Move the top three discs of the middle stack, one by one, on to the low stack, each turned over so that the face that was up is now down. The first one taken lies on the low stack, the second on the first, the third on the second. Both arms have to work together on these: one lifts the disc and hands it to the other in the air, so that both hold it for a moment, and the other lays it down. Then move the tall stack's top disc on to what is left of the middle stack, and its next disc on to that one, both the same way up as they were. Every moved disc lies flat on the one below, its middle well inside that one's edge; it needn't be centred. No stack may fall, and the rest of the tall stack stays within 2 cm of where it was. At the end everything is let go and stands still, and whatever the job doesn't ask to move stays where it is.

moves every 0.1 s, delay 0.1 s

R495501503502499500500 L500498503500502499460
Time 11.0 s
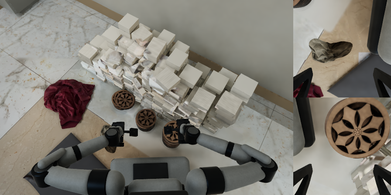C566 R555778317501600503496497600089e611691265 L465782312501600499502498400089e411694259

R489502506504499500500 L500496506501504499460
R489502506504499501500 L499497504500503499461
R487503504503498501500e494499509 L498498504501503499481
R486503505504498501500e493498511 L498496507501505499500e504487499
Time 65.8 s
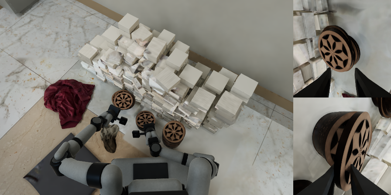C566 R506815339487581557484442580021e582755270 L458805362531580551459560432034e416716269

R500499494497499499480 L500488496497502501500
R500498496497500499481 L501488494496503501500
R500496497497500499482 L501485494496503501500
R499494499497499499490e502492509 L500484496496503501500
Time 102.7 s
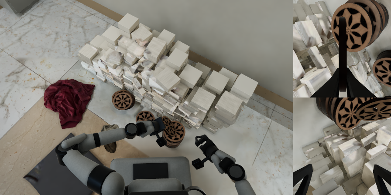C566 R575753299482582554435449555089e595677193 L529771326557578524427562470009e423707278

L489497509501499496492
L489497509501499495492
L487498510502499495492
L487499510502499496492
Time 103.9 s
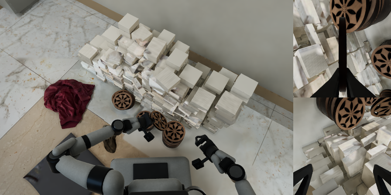C566 R575753299482582554435449555089e595677193 L514772334566569530437572471009e417705271

L487497510503499496492
L487497510502499496492
L488498510502500496492
L489497510503499496492
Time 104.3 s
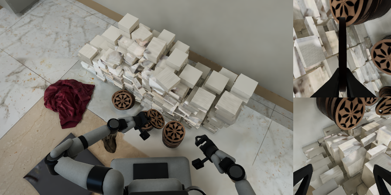C566 R575753299482582554435449555089e595677193 L509773337569566531440575472009e415705270

L490498508503499496492
L489499507502500495492
L487499510502499496492
L487499510502499496492
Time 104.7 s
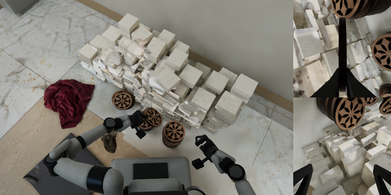C566 R575753299482582554435449555089e595677193 L504773340571562533444578473009e415705269

L489498509503500496492
L487499510503499496492
L487499509502499496492
L489498508502500496492
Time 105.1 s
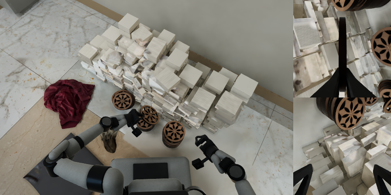C566 R575753299482582554435449555089e595677193 L499775343573558536447581474009e414706268

L491501508502500496492
L492505507502500496492
L492508506502499497492
L494507505502500496492
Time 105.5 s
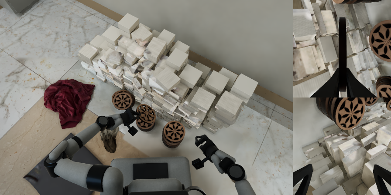C566 R575753299482582554435449555089e595677193 L494778345574556537450583475009e414708268

L494505507502500496492
L493506508502500496492
L495505506502500496492
L498506504502500497492
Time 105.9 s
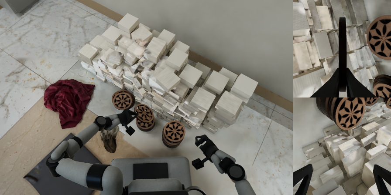C566 R575753299482582554435449555089e595677193 L490782347576553538453585476009e415711269

L500508503
L502509502
L502510502
L501510502e502517499
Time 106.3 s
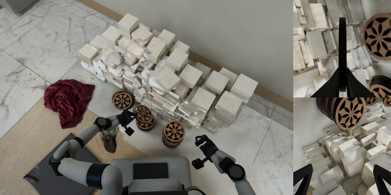C566 R575753299482582554435449555089e595677193 L489787347576552539453585476009e416715269

L501509503e501518498
L501511501
L503507498
L501504501
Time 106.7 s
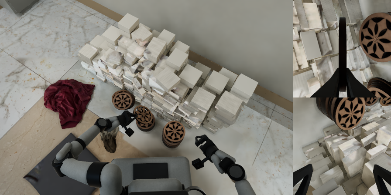C566 R575753299482582554435449555089e595677193 L489792348576552539454586476009e416721269

L501503503
L501504504
L503504501e501513497
L503503501e501514496
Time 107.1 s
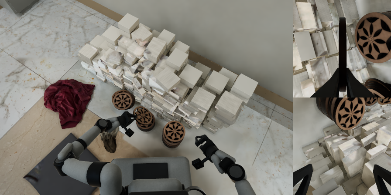C566 R575753299482582554435449555089e595677193 L489795348576552539454585477009e417723269

L502504499
L503505498
L502502502
L501501503
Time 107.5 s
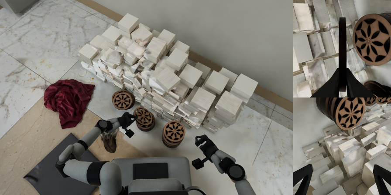C566 R575753299482582554435449555089e595677193 L489798348576552539454586477009e418727268

L501501502
L502500502e501510496
L502500502e501511496
L502500500
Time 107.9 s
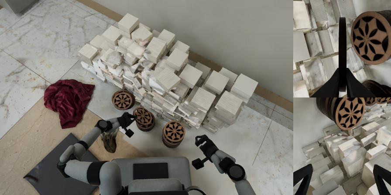C566 R575753299482582554435449555089e595677193 L488800349576551540454586477009e418729268

L504501498
L503501500
L502502501
L501503501
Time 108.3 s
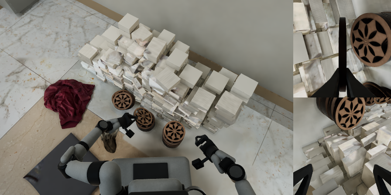C566 R575753299482582554435449555089e595677193 L489801348576551539454586477009e418731267

L501501502e502510496
L502498503e501510495
L502499500
L504498498
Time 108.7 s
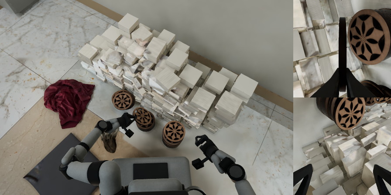C566 R575753299482582554435449555089e595677193 L488803349576551540454586477009e419733266

L503496500
L503495501
L503495501
L501497501
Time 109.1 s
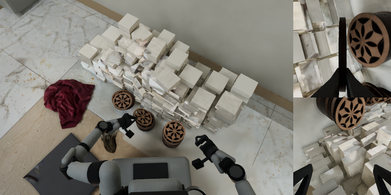C566 R575753299482582554435449555089e595677193 L489803348576551539455586477009e419734266

L501498501
L500498501
L500498501
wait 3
L504504501
L508509502500500499492
L507508502
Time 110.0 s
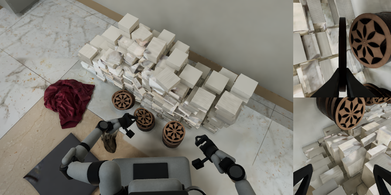C566 R575753299482582554435449555089e595677193 L490803349577551539455586478009e420735267

L505511500
L505512500
L507514500e509517497
L507512500500499498492e508516496
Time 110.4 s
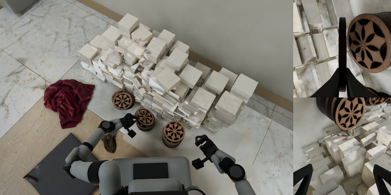C566 R575753299482582554435449555089e595677193 L492807349577550539455586478009e422738268

L504513498
L501513497
L499509498499500501526
L499507498498500502526
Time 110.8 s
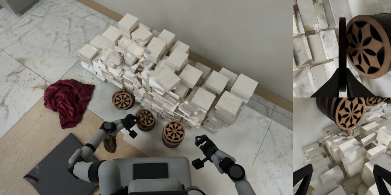C566 R575753299482582554435449555089e595677193 L493811350577550540455587478011e425742267

L497510497497500504521
L495514496496500506500e500503497
L493516495496500507500e500504497
L492516496497499506500
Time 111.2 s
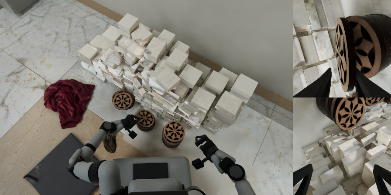C566 R575753299482582554435449555089e595677193 L492814349574555538451583475033e425742267

L494516493497500505500
L492517494497500506500
L491517495497500507500
L492516494497500506500
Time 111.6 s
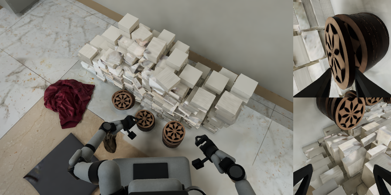C566 R575753299482582554435449555089e595677193 L489818348570561536445579472033e425743267

L490511493497500504500
L487509493498499503500
L487508492498499503500
L489500493
